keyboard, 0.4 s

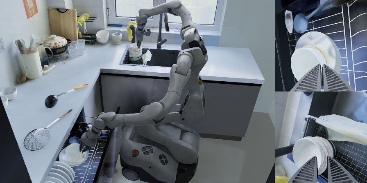R 5 1021 2251, -9 90 42, 20 43 -88, 24. L -372 1298 1198, -48 87 9, 84 49 -24, 3. Base. Camera 1109, 0 56 83, 100 0 0

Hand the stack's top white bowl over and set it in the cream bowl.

R> a7 f17 w9 x24 L> a2 f6 w1 e1 z39
